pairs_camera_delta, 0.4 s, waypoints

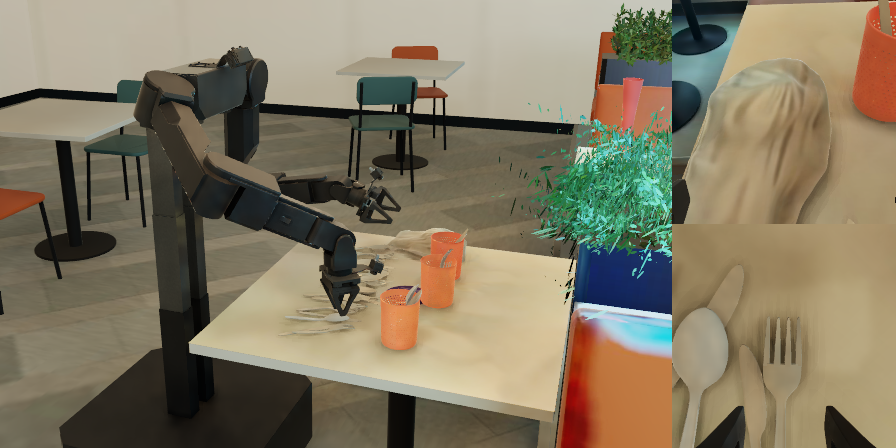R 9 191 1734, 1 94 34, 35 31 -88, 38. L 162 -29 2166, 88 45 -13, -31 35 -88, 99. Camera 833, 0 -94 -34

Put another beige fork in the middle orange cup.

R: position x=+0 y=+36 z=+14 rotation rx=+0.1 ry=+1.6 rz=+1.1 grip=+1
